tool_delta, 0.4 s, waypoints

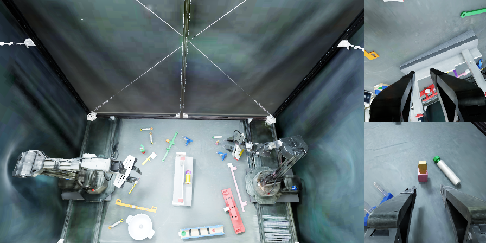R 287 1211 460, -78 50 36, 41 -1 91, 30. L -192 1076 228, 45 89 1, 42 -22 88, 18. Camera 1244, 2 89 45, 100 -2 0

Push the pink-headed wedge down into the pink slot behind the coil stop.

R497493518501500501499 L500500500500500500501
